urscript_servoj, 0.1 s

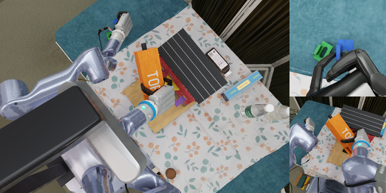R joints 119 -54 26 -113 75 70 -15, 380 40 329, 20 88 -44, 91 -33 -25, 76, tips -36 50 130, -36 141 138, -33 84 80, -50 84 71, -68 90 65. L joints -96 -104 53 -74 137 -46 -126, 468 429 72, -15 36 -92, 98 14 -10, 8, tips 46 75 126, 49 109 132, 39 83 80, 54 85 69, 70 91 59. Camera 247 -77 1108, 10 12 -99, 78 -62 0
servoj([2.0775, -0.9392, 0.4548, -1.9808, 1.3056, 1.2160, -0.2675]) # right
rq_move(60) # right
set_thumb([-0.036, 0.050, 0.130]) # right
set_index([-0.036, 0.141, 0.138]) # right
set_middle([-0.033, 0.084, 0.080]) # right
set_ring([-0.050, 0.084, 0.071]) # right
set_little([-0.068, 0.090, 0.065]) # right
servoj([-1.6698, -1.8227, 0.9329, -1.2876, 2.3933, -0.8002, -2.2011]) # left
rq_move(234) # left
set_thumb([0.046, 0.075, 0.126]) # left
set_index([0.049, 0.109, 0.132]) # left
set_middle([0.039, 0.083, 0.080]) # left
set_ring([0.054, 0.085, 0.069]) # left
set_little([0.070, 0.091, 0.059]) # left

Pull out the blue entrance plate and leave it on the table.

rq_move(178) # right
set_thumb([-0.035, 0.049, 0.130]) # right
servoj([-1.5998, -1.8772, 0.9603, -1.2229, 2.4509, -0.8478, -2.2243]) # left
rq_move(255) # left
